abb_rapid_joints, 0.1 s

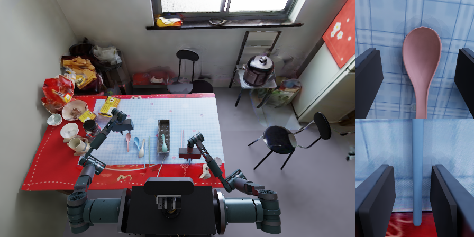R joints -68 97 58 -91 7 112 37, 386 -94 17, 0 0 -100, -4 -100 0, 23. L joints -132 -72 131 -74 -38 99 -38, 585 387 66, 0 0 -100, 10 -99 0, 50. Camera -90 -40 1320, 54 2 -84, 0 -100 -2
T_ROB_R: MoveAbsJ [-68.5,96.9,57.6,-90.5,6.7,112.0,37.2], vmax, fine, tool0;
T_ROB_R: g_MoveTo 22.7;
T_ROB_L: MoveAbsJ [-131.9,-72.5,131.3,-74.0,-37.9,98.6,-37.9], vmax, fine, tool0;
T_ROB_L: g_MoveTo 50.3;

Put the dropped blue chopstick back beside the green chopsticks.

T_ROB_R: MoveAbsJ [-67.9,96.1,56.5,-89.9,8.1,111.4,38.4], vmax, fine, tool0;
T_ROB_R: g_MoveTo 22.3;
T_ROB_L: g_MoveTo 50.0;
